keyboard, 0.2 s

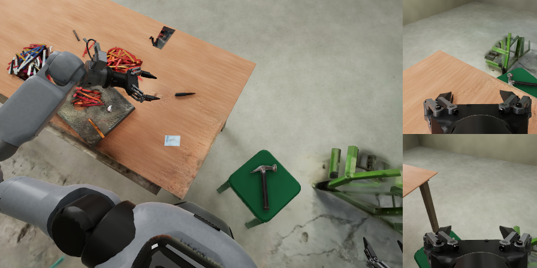R 491 689 -43, 9 56 83, 100 -2 -9, 90. L -164 732 468, 78 60 15, 19 0 -98, 90. Camera 1697, 0 93 36, 100 0 0

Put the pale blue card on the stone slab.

L> d66 f23 s29 k1 e7 j3
